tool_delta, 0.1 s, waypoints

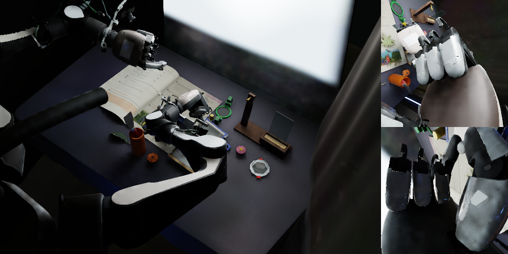R 38 1077 852, 26 97 0, -33 9 -94, 10, tips 22 85 72, 24 51 78, 9 71 10, 26 66 -2, 39 65 -17. L -122 856 950, 28 94 21, 81 -12 -57, 88, tips 34 -121 79, 29 -6 84, 25 -66 19, 40 -65 2, 52 -63 -12. Camera 1119, 0 79 62, 100 0 0

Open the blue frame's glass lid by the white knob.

R514501485507475503490t500500500 L500501501500499499506t500500500i500499500
